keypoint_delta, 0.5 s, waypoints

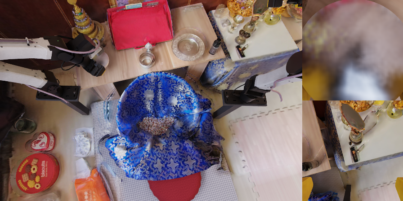R 512 512 562, 2 89 46, 100 0 -3, 94. L -288 772 451, 22 93 29, 76 2 -65, 93. Camera 816, 0 95 32, 100 0 0

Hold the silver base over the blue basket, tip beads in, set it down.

R500500500500500500500499500 L495523498496500493509505490
